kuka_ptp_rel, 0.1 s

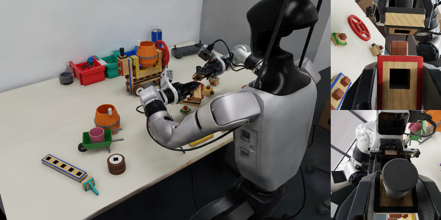R joints -57 -37 12 25 55 68 68, 317 -32 173, 0 100 -4, 62 -3 -78, 31. L joints -49 30 -10 16 -62 68 -57, 291 -2 148, -2 -100 0, -59 1 80, 31. Camera -325 574 625, 67 -49 -57, -59 -81 0

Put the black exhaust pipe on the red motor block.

R: PTP_REL {A1 -0.34, A2 -0.08, A3 0.04, A4 0.28, A5 -0.05, A6 -0.10, A7 0.22}
R: GRIP(0.0)
L: PTP_REL {A1 -0.27, A2 -0.08, A3 -0.02, A4 0.44, A5 -0.07, A6 0.26, A7 -0.03}
L: GRIP(0.0)
